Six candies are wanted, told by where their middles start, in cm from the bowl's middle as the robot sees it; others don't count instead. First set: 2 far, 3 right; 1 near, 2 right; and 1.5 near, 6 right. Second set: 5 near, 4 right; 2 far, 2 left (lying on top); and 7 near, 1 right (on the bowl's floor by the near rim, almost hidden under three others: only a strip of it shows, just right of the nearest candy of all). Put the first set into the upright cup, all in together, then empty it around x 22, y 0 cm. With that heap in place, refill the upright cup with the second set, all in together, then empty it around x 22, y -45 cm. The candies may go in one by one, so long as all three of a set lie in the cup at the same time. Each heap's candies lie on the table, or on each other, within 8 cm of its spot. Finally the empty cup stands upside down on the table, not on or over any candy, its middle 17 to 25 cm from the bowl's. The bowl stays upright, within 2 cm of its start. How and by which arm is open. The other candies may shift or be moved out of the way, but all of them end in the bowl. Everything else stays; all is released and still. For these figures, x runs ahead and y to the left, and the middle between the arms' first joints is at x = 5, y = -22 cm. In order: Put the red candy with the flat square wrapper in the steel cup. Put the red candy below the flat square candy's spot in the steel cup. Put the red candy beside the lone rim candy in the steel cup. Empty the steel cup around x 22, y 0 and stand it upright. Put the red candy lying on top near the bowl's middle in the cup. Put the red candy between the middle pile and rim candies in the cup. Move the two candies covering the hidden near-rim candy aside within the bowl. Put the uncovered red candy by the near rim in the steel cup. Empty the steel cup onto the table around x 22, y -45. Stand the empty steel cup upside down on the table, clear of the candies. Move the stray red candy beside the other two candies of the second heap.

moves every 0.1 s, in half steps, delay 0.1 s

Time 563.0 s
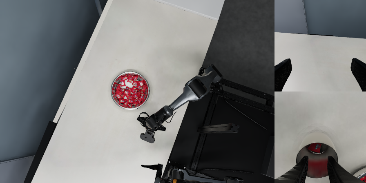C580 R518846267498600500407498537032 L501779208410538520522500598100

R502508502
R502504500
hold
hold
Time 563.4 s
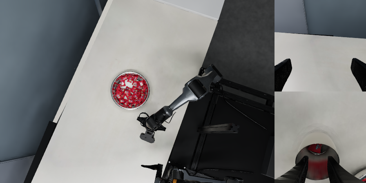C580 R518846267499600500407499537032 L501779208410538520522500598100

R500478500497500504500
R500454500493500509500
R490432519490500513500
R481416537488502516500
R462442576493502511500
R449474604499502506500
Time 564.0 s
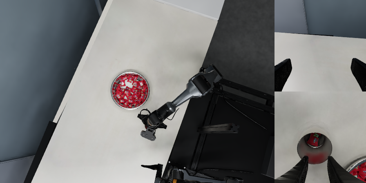C580 R517837271494600497408495539032 L501779208410538520522500598100

R444500622502502502506
R444508624502500500506
R442506623502500500500
R441506621
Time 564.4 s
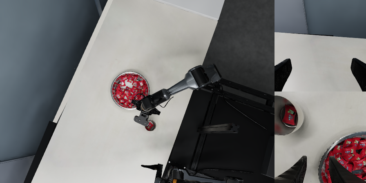C580 R508837291494600499409495541037 L501779208410538520522500598100

R443520618502500498500
R445530616501500496500
R451548601501500494493
R457562590501500490493
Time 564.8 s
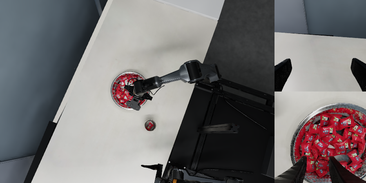C580 R497842313495600501409495542034 L501779208410538520522500598100

R470558564501498490495
R480548545499498492500
R491524521
R495508507
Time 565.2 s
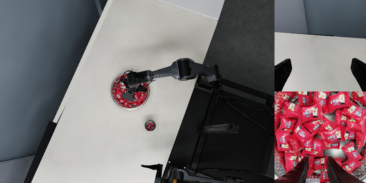C580 R493851322501600502409500542030 L501779208410538520522500598100

R496498499
R498496498
R498496498
hold
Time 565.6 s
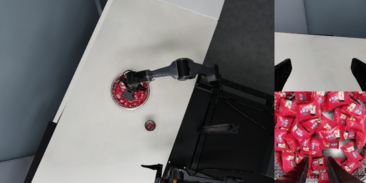C580 R493851322500600502409499542030 L501779208410538520522500598100

hold
hold
hold
hold
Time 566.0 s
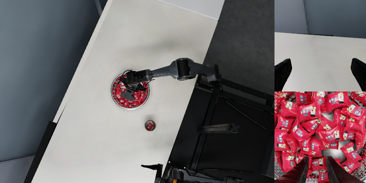C580 R493851322500600501409500541030 L501779208410538520522500598100

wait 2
R502520502502506498500
R505540505501512496500
R503548506502512498500
R503550504502508498500
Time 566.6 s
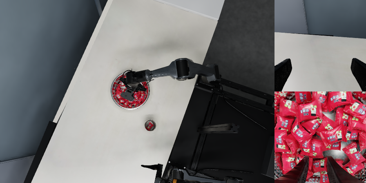C580 R494855323503600501410502544030 L501779208410538520522500598100

R498546502
R498544502
R498530502
R500522502
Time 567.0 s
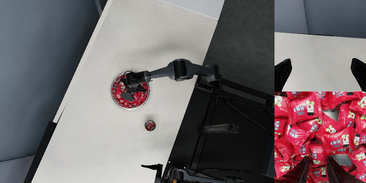C580 R494859323503600501411502545030 L501779208410538520522500598100

R504518501
R504516499
R504516499
R504516499
R504516499
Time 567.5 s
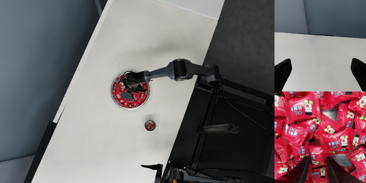C580 R493860323502600501411501545030 L501779208410538520522500598100

R506514499
R506510499
hold
R500496498
